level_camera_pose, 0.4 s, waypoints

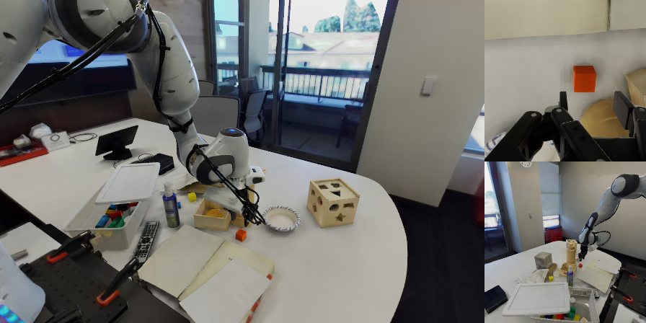R -11 550 657, 5 99 9, -84 -1 54, 52. Camera 643, 0 44 90, 100 1 0
R497637414505599509416499554052

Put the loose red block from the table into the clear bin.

R498653417506599511417499555051
